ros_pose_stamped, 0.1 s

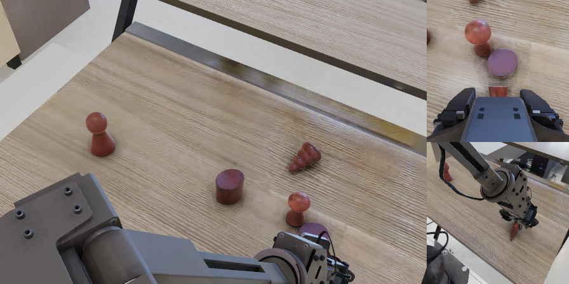R 255 -78 32, 52 13 -84, 24 -97 0, 49. Camera -27 -108 585, 55 31 -78, 49 -87 0
pose: {position: {x: 0.2554, y: -0.0782, z: 0.0317}, orientation: {x: -0.953, y: -0.114, z: -0.280, w: 0.035}}
gripper: {position: 0.0495}

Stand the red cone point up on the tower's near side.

pose: {position: {x: 0.2503, y: -0.0777, z: 0.0156}, orientation: {x: -0.956, y: -0.108, z: -0.270, w: 0.039}}
gripper: {position: 0.0505}
